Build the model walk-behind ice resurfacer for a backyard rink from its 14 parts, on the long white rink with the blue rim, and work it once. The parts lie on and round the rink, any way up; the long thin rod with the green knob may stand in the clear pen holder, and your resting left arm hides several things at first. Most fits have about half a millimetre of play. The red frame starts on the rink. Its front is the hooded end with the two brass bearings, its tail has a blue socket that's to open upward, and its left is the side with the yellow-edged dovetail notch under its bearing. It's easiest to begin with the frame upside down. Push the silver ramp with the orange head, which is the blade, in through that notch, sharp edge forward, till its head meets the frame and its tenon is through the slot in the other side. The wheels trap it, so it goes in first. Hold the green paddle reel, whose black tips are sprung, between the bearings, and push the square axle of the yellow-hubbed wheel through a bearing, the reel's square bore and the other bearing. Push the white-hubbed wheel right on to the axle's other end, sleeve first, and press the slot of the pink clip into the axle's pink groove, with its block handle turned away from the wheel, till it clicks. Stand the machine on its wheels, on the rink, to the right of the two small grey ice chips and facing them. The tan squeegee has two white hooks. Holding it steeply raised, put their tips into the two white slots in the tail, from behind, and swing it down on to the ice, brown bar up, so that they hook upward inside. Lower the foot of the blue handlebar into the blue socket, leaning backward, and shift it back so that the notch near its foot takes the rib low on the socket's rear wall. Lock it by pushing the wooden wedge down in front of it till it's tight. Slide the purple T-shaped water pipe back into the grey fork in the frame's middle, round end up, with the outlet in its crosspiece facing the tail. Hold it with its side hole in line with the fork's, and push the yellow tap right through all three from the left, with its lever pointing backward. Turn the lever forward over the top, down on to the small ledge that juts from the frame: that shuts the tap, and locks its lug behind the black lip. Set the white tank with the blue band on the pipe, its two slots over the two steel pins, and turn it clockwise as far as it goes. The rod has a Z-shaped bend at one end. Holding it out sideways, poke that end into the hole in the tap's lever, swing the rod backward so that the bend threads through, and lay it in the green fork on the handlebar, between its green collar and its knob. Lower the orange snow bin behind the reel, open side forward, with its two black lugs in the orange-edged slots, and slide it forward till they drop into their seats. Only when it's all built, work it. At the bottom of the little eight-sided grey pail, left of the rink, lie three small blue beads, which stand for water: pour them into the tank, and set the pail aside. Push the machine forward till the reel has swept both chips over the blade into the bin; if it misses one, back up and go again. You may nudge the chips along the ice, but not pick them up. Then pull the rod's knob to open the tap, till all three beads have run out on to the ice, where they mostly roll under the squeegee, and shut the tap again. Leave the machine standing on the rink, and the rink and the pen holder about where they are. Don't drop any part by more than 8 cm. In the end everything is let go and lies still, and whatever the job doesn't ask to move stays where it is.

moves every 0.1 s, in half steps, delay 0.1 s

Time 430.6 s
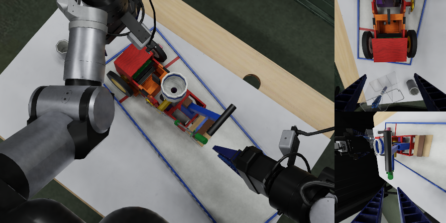C576 R519743290439556555541583462029e576680193 L466762358511599490432500426096e453692299

hold
hold
hold
hold
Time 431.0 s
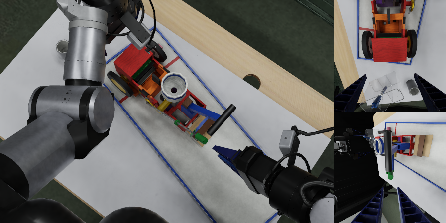C576 R519743290439556555541583462029e576680193 L466762358511599490432500426096e453692299

hold
hold
hold
hold
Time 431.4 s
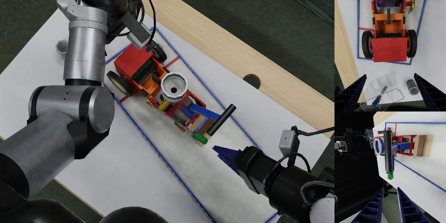C576 R519743290439556555541583462029e576680193 L466762358511599490432500426096e453692299

done
